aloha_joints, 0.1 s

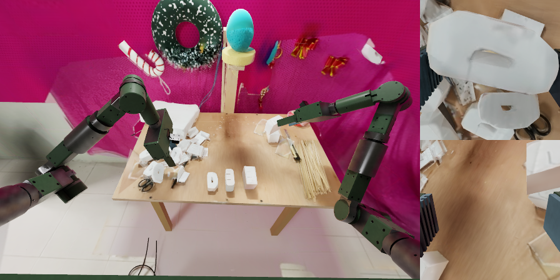R joints 141 -83 -73 -88 38 117 -15, 662 -277 169, 41 59 -70, 48 -79 -38, 66. L joints -139 -83 142 -105 -53 113 15, 554 141 105, 3 -19 -98, -100 -4 -2, 69. Torso joints 572. Base. Head 0 46. Camera 142 2 608, 70 1 -72, 1 -100 0
[-2.428, -1.453, 2.480, -1.840, -0.930, 1.975, 0.256, 0.80, 2.469, -1.457, -1.277, -1.538, 0.670, 2.038, -0.258, 0.77, 0.572, 0.000, 0.000, 0.000, 0.000, 0.799]

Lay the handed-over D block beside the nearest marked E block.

[-2.390, -1.433, 2.410, -1.874, -0.950, 1.846, 0.280, 0.75, 2.438, -1.500, -1.210, -1.480, 0.770, 2.008, -0.194, 0.76, 0.572, 0.000, 0.000, 0.000, 0.000, 0.798]
